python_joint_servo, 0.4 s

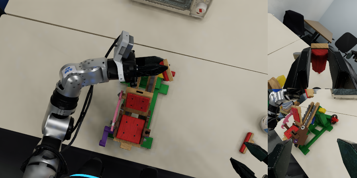R joints -112 -127 114 10 95 22 84, 205 -272 225, 53 82 -23, 69 -57 -45, 61. L joints -70 22 -4 18 -72 59 -17, 365 -58 240, 30 -95 7, -78 -20 60, 23. Camera 143 -40 808, 25 6 -97, 23 -97 0
right.servo_j([-1.960, -2.208, 1.982, 0.179, 1.656, 0.377, 1.473])
right.gripper.move(0.061)
left.servo_j([-1.222, 0.377, -0.066, 0.315, -1.253, 1.022, -0.297])
left.gripper.move(0.023)

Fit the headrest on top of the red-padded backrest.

right.servo_j([-1.960, -2.206, 1.986, 0.185, 1.655, 0.379, 1.472])
right.gripper.move(0.060)
left.servo_j([-1.133, 0.202, 0.139, 0.233, -1.428, 1.052, -0.201])
left.gripper.move(0.000)
